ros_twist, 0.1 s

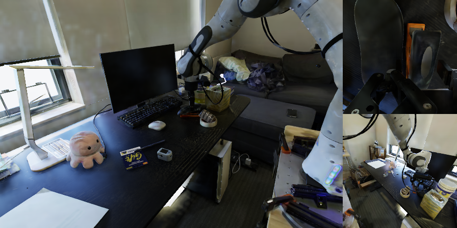R 617 -271 58, -1 0 -100, -52 86 1, 59. Camera 162 615 506, 51 -74 -44, -84 -54 -5

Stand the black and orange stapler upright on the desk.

twist: {linear: {x: 0.000, y: 0.000, z: 0.000}, angular: {x: 0.00, y: 0.00, z: 0.00}}
gripper: {position: 0.060}
